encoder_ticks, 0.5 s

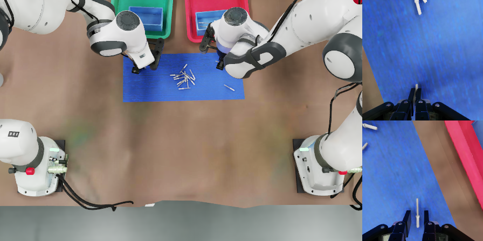R joints 26 25 15 -133 -15 156 -16, 376 -177 15, 0 0 -100, 94 -35 1, 24. L joints -1 33 -43 -130 45 147 26, 361 152 15, 0 0 -100, -97 24 0, 5. Camera -158 -23 1257, 23 1 -97, 0 -100 -1
2346,2328,2213,529,1881,3829,1871,24,2039,2423,1560,574,2561,3717,2349,5

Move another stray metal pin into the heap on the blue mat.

2348,2341,2211,537,1879,3834,1872,24,2055,2410,1546,572,2544,3708,2366,0
